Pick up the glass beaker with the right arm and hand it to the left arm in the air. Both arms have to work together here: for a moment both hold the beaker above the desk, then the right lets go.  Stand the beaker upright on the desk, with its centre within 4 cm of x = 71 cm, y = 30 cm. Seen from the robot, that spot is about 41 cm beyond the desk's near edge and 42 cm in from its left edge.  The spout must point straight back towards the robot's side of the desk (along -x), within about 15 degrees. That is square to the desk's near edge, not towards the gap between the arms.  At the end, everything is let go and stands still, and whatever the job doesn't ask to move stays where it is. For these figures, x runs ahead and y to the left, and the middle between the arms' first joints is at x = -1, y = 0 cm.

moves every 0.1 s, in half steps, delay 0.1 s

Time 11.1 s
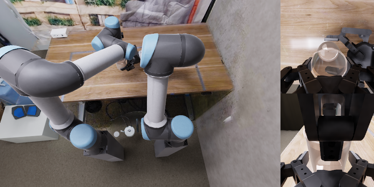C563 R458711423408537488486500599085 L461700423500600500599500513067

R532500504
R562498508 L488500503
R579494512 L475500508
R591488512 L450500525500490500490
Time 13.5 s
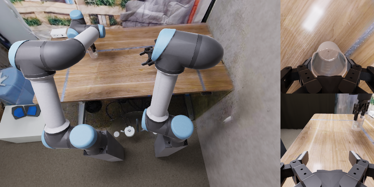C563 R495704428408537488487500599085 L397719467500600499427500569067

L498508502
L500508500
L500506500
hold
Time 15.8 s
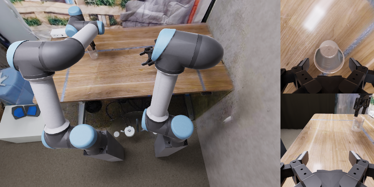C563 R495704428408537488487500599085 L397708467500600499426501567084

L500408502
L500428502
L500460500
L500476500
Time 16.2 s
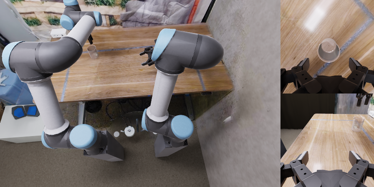C563 R495704428408537488487500599085 L397696468500600499426501567084

L500488498
L500488498
L500488498
L500488498
L500488498
L500492500
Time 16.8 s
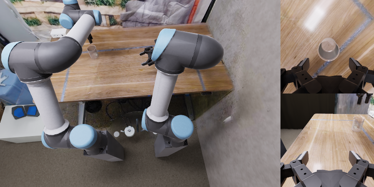C563 R495704428408537488487500599085 L397695468500600500426500567084

L500498500
hold
hold
hold
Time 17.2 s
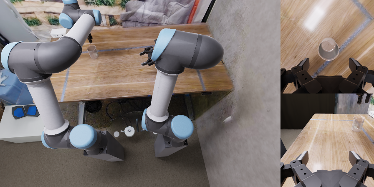C563 R495704428408537488487500599085 L397695468500600500426500567084

hold
hold
hold
hold
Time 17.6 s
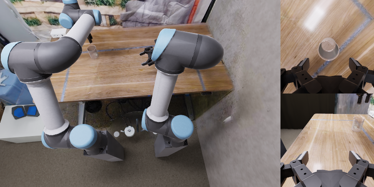C563 R495704428408537488487500599085 L397695468500600500426500567084

hold
hold
hold
hold
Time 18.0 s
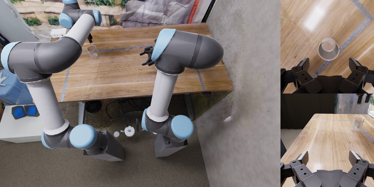C563 R495704428408537488487500599085 L397695468500600500426500567084

hold
hold
hold
hold
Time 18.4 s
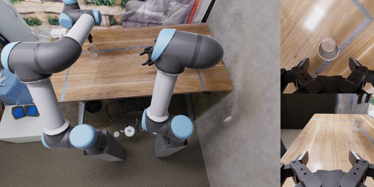C563 R495704428408537488487500599085 L397695468500600500426500567084

done
